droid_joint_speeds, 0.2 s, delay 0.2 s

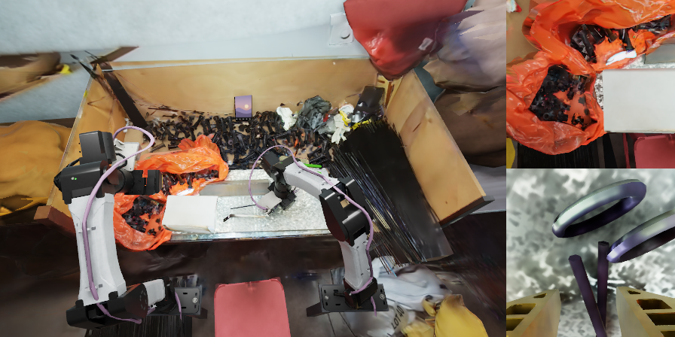R joints 33 123 88 -57 0 -97, 331 -84 13, -3 -1 -100, 77 63 -3, 33. L joints 12 76 98 -84 5 12, 269 338 309, 46 1 -89, -1 -100 -2, 94. Camera -88 29 972, 51 -1 -86, -2 -100 0

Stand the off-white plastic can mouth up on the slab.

[0.00, 0.00, 0.00, 0.00, 0.00, 0.00, 0.64, 0.00, 0.00, 0.00, 0.00, 0.00, 0.00, 0.00]
